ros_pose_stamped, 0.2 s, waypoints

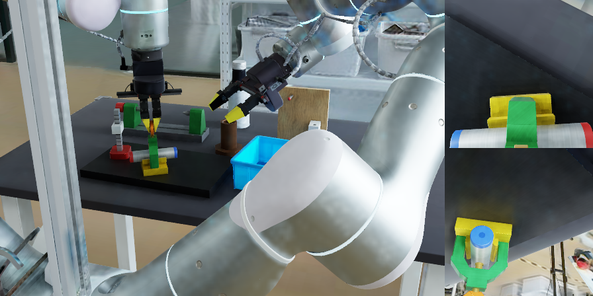R 555 -57 165, -57 64 -51, -74 -67 -1, 83. L 500 96 130, 0 0 -100, -44 90 0, 7. Camera -563 -394 560, 88 27 -39, 29 -96 -1
right_pose: {position: {x: 0.5552, y: -0.0573, z: 0.1654}, orientation: {x: -0.795, y: 0.350, z: 0.452, w: 0.204}}
right_gripper: {position: 0.0830}
left_pose: {position: {x: 0.5001, y: 0.0958, z: 0.1297}, orientation: {x: -0.223, y: 0.975, z: -0.001, w: 0.001}}
left_gripper: {position: 0.0069}

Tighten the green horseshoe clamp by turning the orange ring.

right_pose: {position: {x: 0.5552, y: -0.0573, z: 0.1655}, orientation: {x: -0.795, y: 0.350, z: 0.452, w: 0.204}}
right_gripper: {position: 0.0846}
left_pose: {position: {x: 0.5001, y: 0.0958, z: 0.1297}, orientation: {x: -0.223, y: 0.975, z: 0.000, w: 0.000}}
left_gripper: {position: 0.0281}
